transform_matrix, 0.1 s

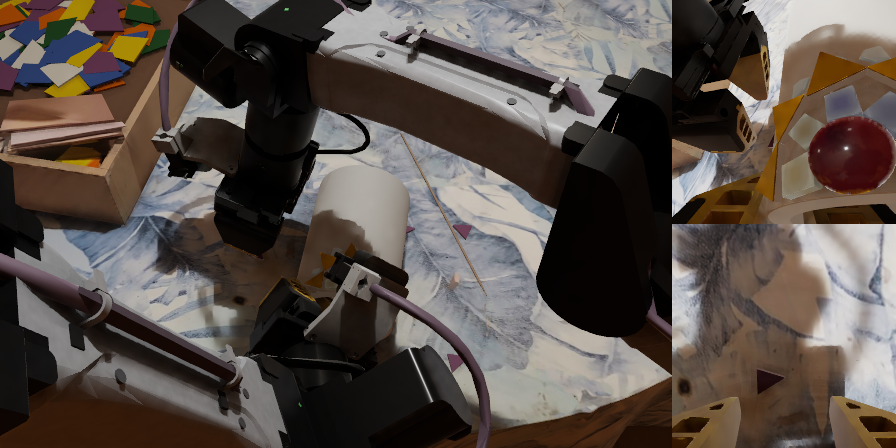R 340 135 46, 8 22 -97, 94 -33 0, 46. L 237 88 66, 94 11 -32, -10 -81 -58, 14. Camera -52 70 546, 61 -2 -79, -3 -100 1
right matrix: 0.323 0.943 0.083 0.340 0.916 -0.333 0.224 0.135 0.239 0.004 -0.971 0.046; gripper: 0.046
left matrix: 0.320 -0.103 0.942 0.237 -0.581 -0.807 0.109 0.088 0.749 -0.582 -0.318 0.066; gripper: 0.014

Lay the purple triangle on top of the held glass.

right matrix: 0.303 0.951 0.061 0.329 0.928 -0.309 0.211 0.138 0.219 -0.007 -0.976 0.037; gripper: 0.045
left matrix: 0.325 -0.120 0.938 0.236 -0.589 -0.802 0.101 0.087 0.740 -0.585 -0.332 0.064; gripper: 0.012
